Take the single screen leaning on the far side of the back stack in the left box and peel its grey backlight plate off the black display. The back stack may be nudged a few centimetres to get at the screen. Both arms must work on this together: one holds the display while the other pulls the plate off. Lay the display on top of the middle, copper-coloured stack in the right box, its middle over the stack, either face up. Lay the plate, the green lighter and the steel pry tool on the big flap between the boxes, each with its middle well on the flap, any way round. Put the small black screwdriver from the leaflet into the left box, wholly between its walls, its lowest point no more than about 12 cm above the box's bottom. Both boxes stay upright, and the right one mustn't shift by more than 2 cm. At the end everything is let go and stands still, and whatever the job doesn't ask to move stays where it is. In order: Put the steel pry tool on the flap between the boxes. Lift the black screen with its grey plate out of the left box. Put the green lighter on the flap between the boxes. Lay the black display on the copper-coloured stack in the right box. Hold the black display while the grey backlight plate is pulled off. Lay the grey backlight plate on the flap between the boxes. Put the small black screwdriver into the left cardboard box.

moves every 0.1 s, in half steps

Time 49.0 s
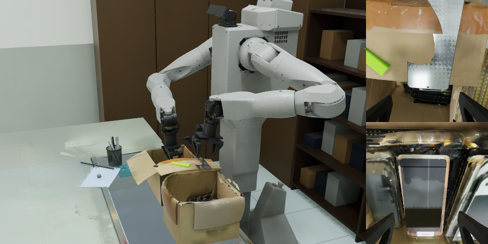C520 R491704670508600502534499406071e471640776 L524675625483598494592518534071e635610594

R487418506497506503500 L474466518496504511489
R472382507489512507500e457432525 L460474522494508523489
R453370519483520511500e451418548 L446486534492512535489e500522506
R438368531482526515500 L436490543491514543489e499532508
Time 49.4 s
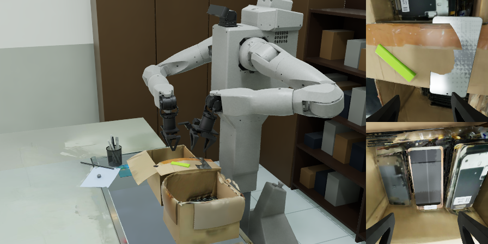C520 R487683672504600495524494403071e465631782 L515671630466593491590536527054e633610593

R434396555480530514500 L425490562490518547489
R433426574478530513500 L416482574490522545489
R431466605478534513500e495464651 L413486603492528533489e440608519
R422484625476538515500e512472674 L400488638494536530489e412662539
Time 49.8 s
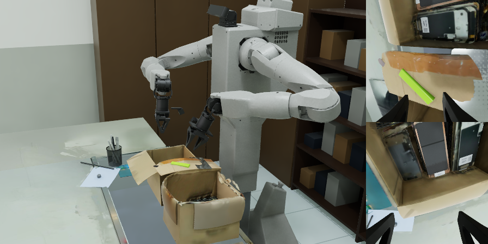C520 R476670684495598481506481402071e462624801 L508671638451587491585550519035e631615594

R420486624475538517500e525480674 L393496683500546519489e375706558
R432486607478532515500e530488649 L403496676501542515493e381692555
R433490610478534513500e541492648 L392496714503550510500e339714570
R447494594481528510500e541496623 L399492695501546509500e346690564
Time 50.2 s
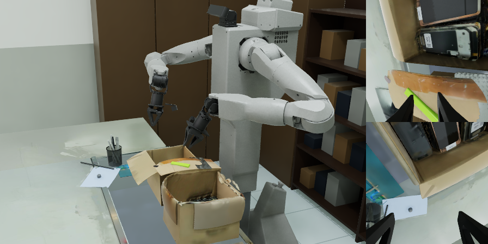C520 R465668700483594471491469405071e466621823 L504673646449586495585551514026e627626597

R446498598483528511500e548496621 L389494728503554503500e308702580
R457498578487522508500 L399490706503550503500e321678574
R455498579487524508500 L391490735503556499500e286682589
R465498564489518507500 L402488709503550499500e304654579
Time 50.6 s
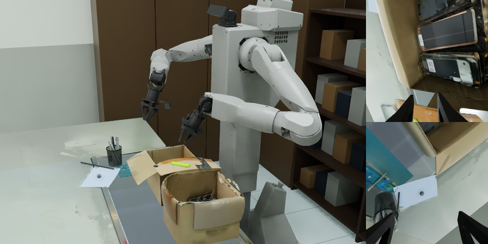C520 R456667715473590465477459412071e474620842 L499675660450587503587550506026e618640602

R462500571488520509500 L396490733502556494500e275652594
R468500559489516507500 L409486701501548496500e301624582
R464500572487520508500 L407488720502552494500e281618596
R469500563489518507500 L420484684499544496500e313588578
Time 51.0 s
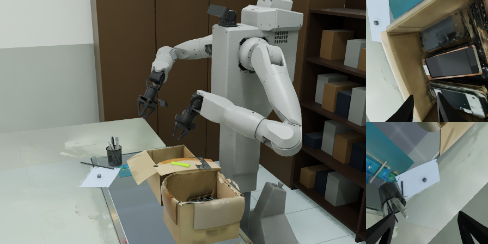C520 R449666726463584460470449419071e481618855 L492676678454588512588547494026e601653609

R464502578489520507500 L419490696501546492500e300580590
R473504563492516506500 L434488655499536496500e339554570
R469502576489520507500e558486563 L435496664501536492500e333546581
R477504560492516506500e548492549 L451494619501526496500e376526556
